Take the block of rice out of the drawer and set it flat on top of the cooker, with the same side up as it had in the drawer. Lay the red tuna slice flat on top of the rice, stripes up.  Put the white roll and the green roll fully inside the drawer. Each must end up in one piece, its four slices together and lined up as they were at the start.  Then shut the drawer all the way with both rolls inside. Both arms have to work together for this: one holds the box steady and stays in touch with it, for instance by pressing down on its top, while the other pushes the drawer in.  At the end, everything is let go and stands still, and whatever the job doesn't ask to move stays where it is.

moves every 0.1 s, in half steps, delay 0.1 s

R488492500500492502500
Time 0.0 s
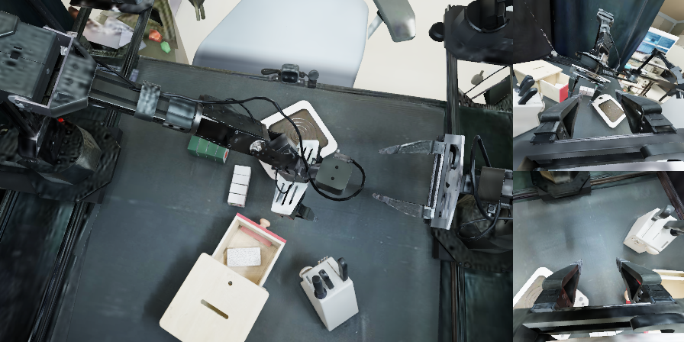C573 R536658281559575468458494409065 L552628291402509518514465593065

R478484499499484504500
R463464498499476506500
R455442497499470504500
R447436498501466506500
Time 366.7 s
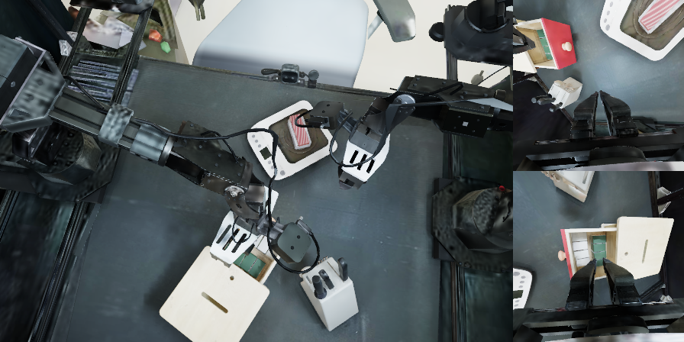C573 R498657260507594466445475420008 L545651289480593469550537578000

R483446468511502482496 L488510500
R470460452507500479500 L477518495
R459466442507500477500 L467526495
R452478437503500477500 L454530491
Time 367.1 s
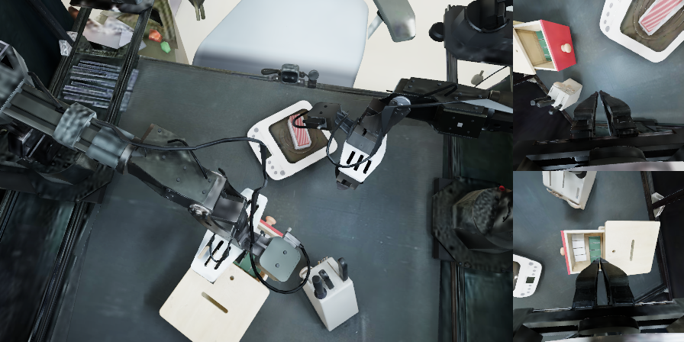C573 R494647255517595473444486418000 L544653289480593469550537578000

R452488438501500480500 L446534488
R454494438499498480500 L441538487
R471496458500500486500 L456524490
R471498456500500486500 L454526493
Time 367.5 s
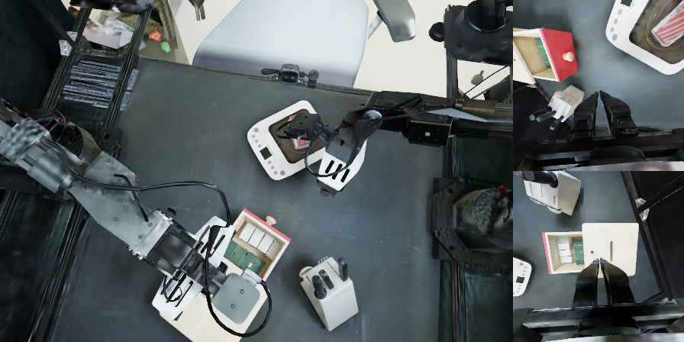C573 R485645243528592473443493418000 L536659287481593469550537578000

R467500454502498484500 L446532492
R462498447499500482500 L442536489
R466508453500502486500 L441536487
R481518470500500490500 L444532490
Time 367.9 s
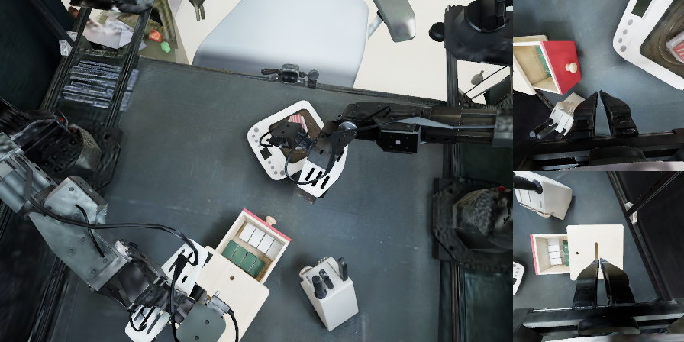C573 R479645235536589472443498418000 L529665286481593469550537578000

R492522485501498492500 L450526489
R494522489501500494500 L458522490
R497516490 L469512493
R499520494 L473510494
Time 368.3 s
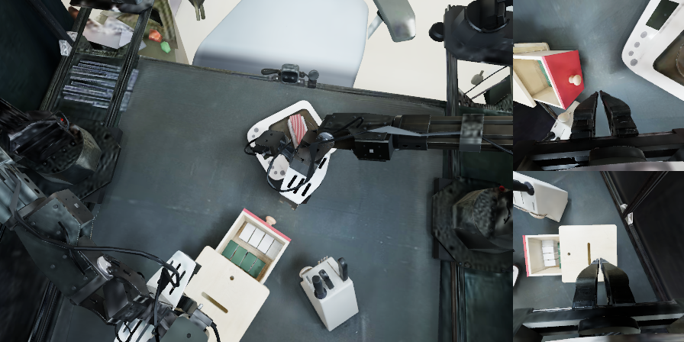C573 R476647232540587472443500418000 L522670284481593468550537578000

R502526500 L475508496
R502530500 L475508496
R502532500 L477508495
R502532502 L477506495
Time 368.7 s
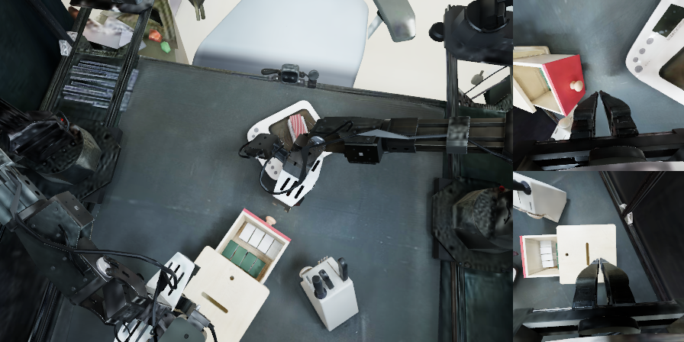C573 R476648231541586471443500418000 L519672284481593468550537578000

R502532502 L477506493
R502532502 L479504493
R504526499 L483500496
R504520499 L488498498
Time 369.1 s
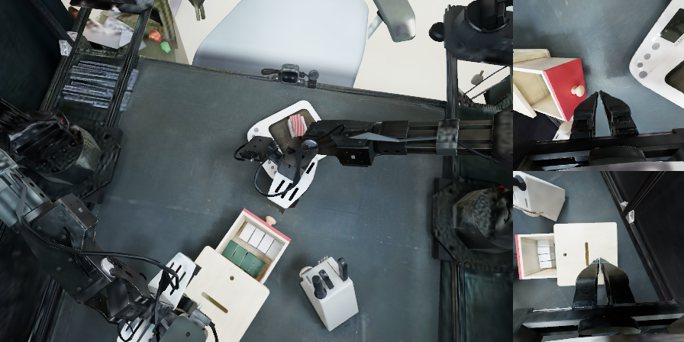C573 R476651231541586471443500418000 L517674283481593468550537578000

R502518500 L490496500
R502514502 L490494500
R502516502 L491494497
R502512500 L492494499
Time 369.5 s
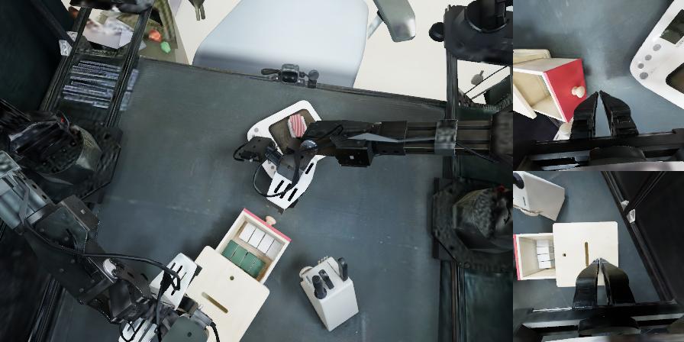C573 R476652231541587472443500418000 L517674283481593469550537578000

R502506500 L494496499
L496498499
hold
hold
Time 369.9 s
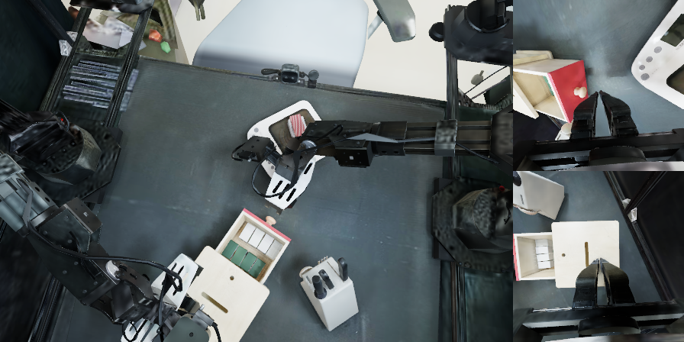C573 R476653231541587472443501418000 L516673283480593469550537578000

hold
R500506500
R500514500
R498516498
R498518500
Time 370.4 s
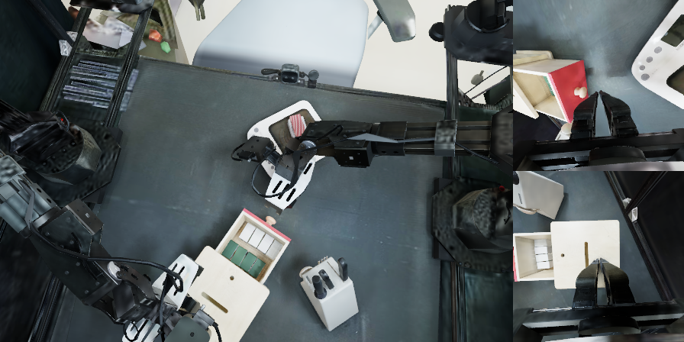C573 R476655231541587472443501418000 L516673283480593469550537578000

R498512498
R498512498
R498514498
R498512498
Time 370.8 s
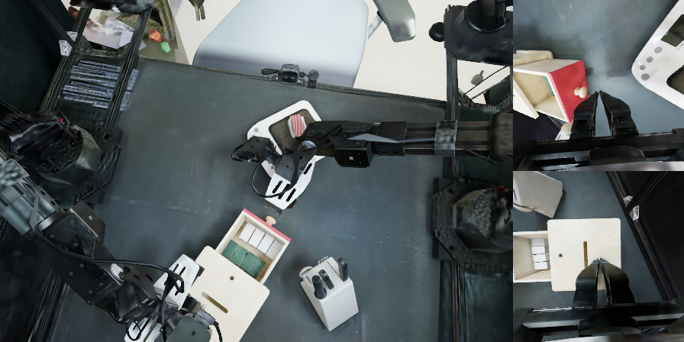C573 R477657231541587472443500418000 L516673283480593469550537578000

R496510501
R494512503
R494512503
R494512503
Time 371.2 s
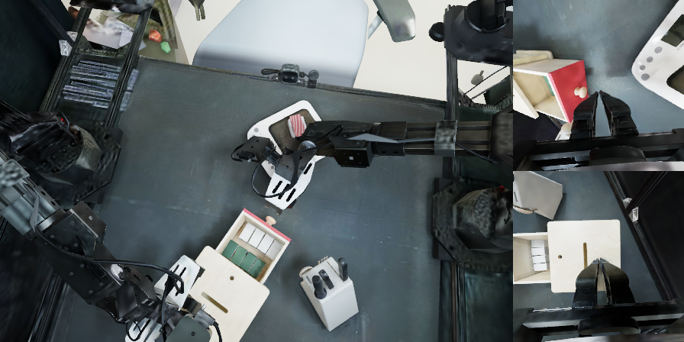C573 R477657230542586471443500418000 L516673283480593469550537578000

R492512503
R494512503
R494512503
R494512503
R494510503
R494508501
R496510503
R494512503
R494512503
R494512503 L495502491
R494512503 L487500482
R494512503 L482498472
R494510503 L479498469
R494512503 L479498469
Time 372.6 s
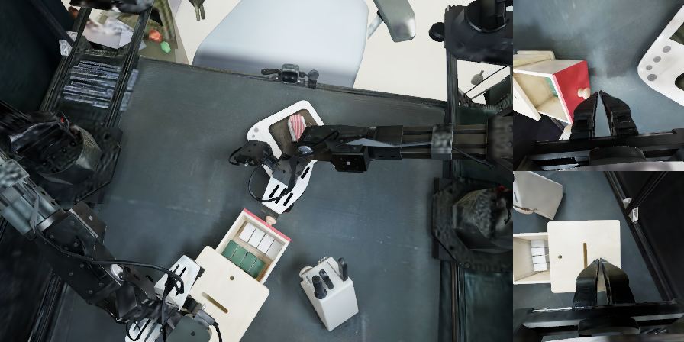C573 R477657230542586471443500418000 L514674280481593469550537578000

R494512501 L477498467
R494512503 L472498460
R494510503 L466498453
R494510503 L464498447
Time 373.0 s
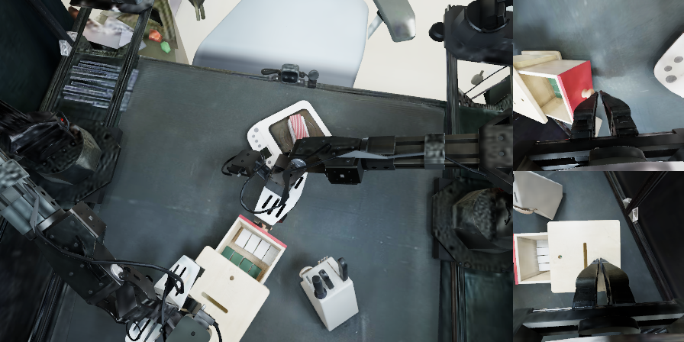C573 R477657230542586471443500418000 L510674275481593469551537578000

R494512503 L464496447
R494512503 L465496445
R494512503 L466496449
R494512503 L476496463
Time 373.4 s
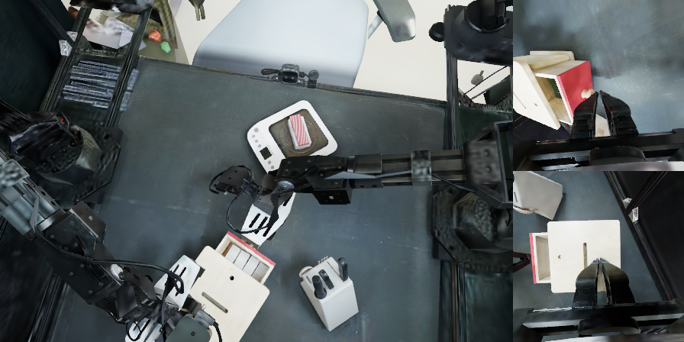C573 R477657230542586471443500418000 L504674267480593469551536578000

R494512503 L481496468
R494512503 L481494470
R494510503 L481496468
R494510503 L486494476
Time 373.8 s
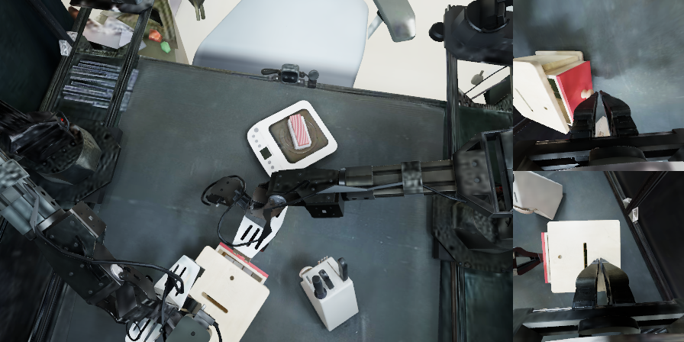C573 R477657230542586471443500418000 L501674262480593469551536578000

R494512503 L489494479
R494510503 L489494481
R494510503 L487494482
R494510503 L487492482
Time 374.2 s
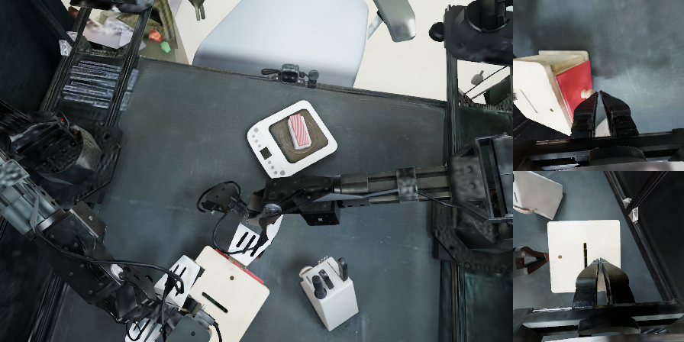C573 R477657230542586471443500418000 L499674259481593469551536578000

R492512503 L489494479
R494512503 L489494479
R494512503 L490494485
R494512503 L494492489
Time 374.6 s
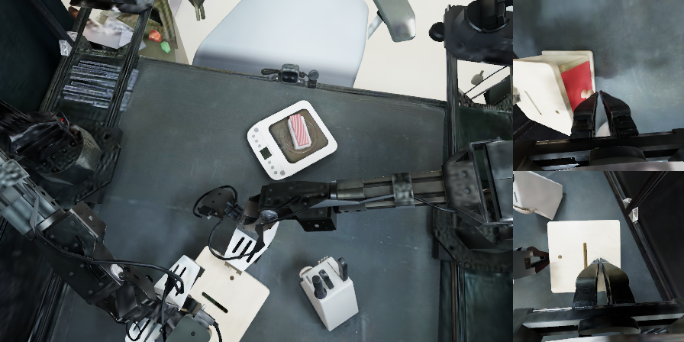C573 R477657230542586471443500418000 L498675257481593469551536578000

R494512503 L497492494
R494512503 L497494492
R494510503 L497494492
R494510503 L497492492
R494512503 L497494494
R494512503 L497494492
R494512503 L499496494
R494512503 L499496492
R494512503 L499496492
R494512503 L499496494
R494512503 L499496494
R494510503 L499496494
R494512503 L499496494
R494512503 L499496494
R495512505 L499496494
R494512503 L499496494
R494512503 L510496511
R494510503 L520496527
R494512503 L530490540498502500514
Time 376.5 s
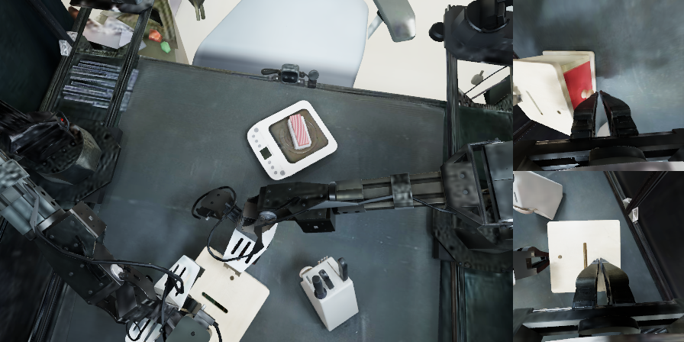C573 R477657230542586471443500418000 L498674256480593469550537579000

R494512503 L539484555500504500508
R494494503 L542478564502504498514
R494474503 L541468569502506498509
R496454503502500502514 L543462568501506496520
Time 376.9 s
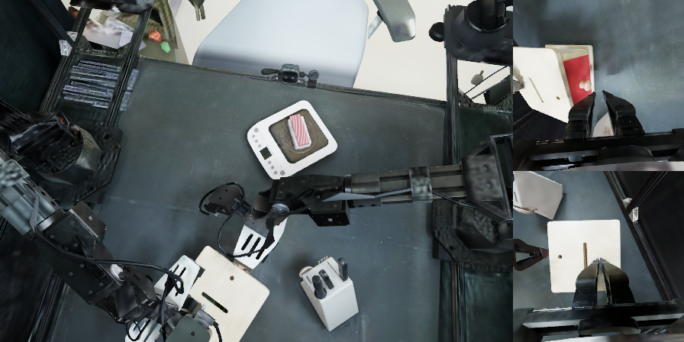C573 R477657231541587472443500418000 L502670258479592468548539579013

R500438498500500500508 L545460568501504496515
R503424493495500497515 L546464566503504495520
R505422491495502495509 L546466566503506495514
R505426491495502495520 L541474558503504495514
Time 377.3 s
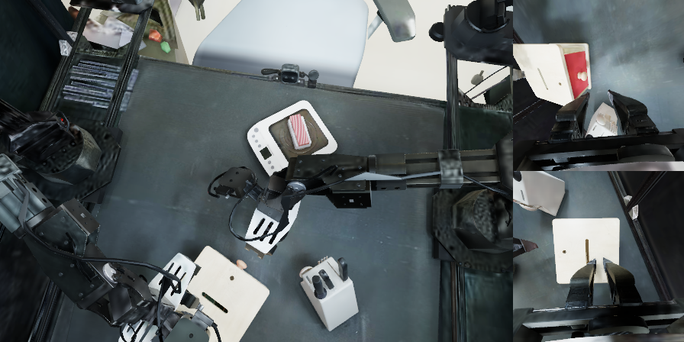C573 R475651232539589475444501417014 L507661264479592467548539579038

R505428493495502495514 L537482555501504494508
R505436493495502495520 L528496548501504494500
R505444493495502495513 L520506541503506493500
R505450493495502495507 L518512536503506495500
